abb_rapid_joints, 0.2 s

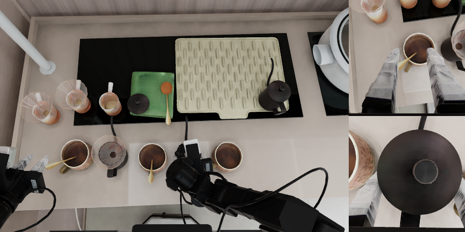R joints 59 106 -55 4 -34 37, 272 -55 61, 62 13 -77, 19 -98 -1, 74. L joints 4 58 -52 30 -8 5, 240 323 222, 74 -7 -67, -9 -100 0, 33. Camera 154 -1 853, 30 -1 -95, 0 -100 1
T_ROB_R: MoveAbsJ [59.4,106.3,-55.3,4.1,-33.8,37.4], vmax, fine, tool0;
T_ROB_R: g_MoveTo 74.4;
T_ROB_L: MoveAbsJ [4.3,58.0,-51.6,29.6,-8.2,5.2], vmax, fine, tool0;
T_ROB_L: g_MoveTo 33.1;

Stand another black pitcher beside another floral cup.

T_ROB_R: MoveAbsJ [59.4,107.0,-54.7,3.6,-34.1,37.4], vmax, fine, tool0;
T_ROB_R: g_MoveTo 33.2;
T_ROB_L: g_MoveTo 34.0;
